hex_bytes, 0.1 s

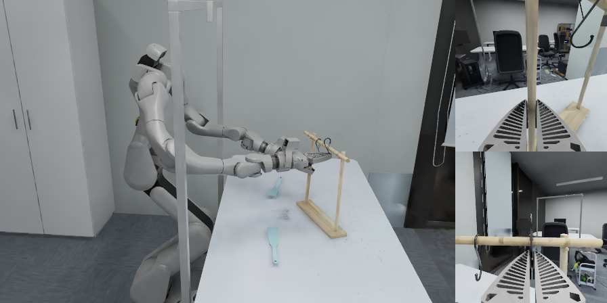R 424 611 1621, 96 0 29, 29 0 -96, 5. L 399 761 1816, 86 34 -37, -39 -1 -92, 16. Base. Camera 955, 0 34 94, 100 0 0

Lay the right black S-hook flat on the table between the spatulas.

8188037DC800800800FFF800800800800800800FFF800800800
